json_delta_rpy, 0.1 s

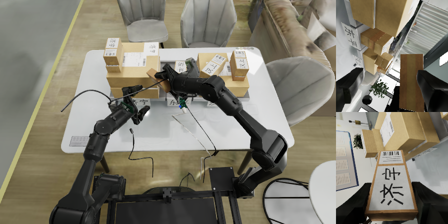R 312 64 399, 51 70 -50, -23 -45 -86, 56. L 289 147 330, 78 -56 -26, 42 17 89, 83. Camera -136 49 954, 50 0 -87, -1 -100 -1

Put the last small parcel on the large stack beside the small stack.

{"right": {"position": {"x": 8.3, "y": 2.1, "z": 2.6}, "rotation": {"roll": -1.7, "pitch": -3.4, "yaw": 1.1}, "grip": 0.54}, "left": {"position": {"x": -1.3, "y": 6.2, "z": -9.7}, "rotation": {"roll": 3.4, "pitch": 0.3, "yaw": -0.2}, "grip": 1.00}}
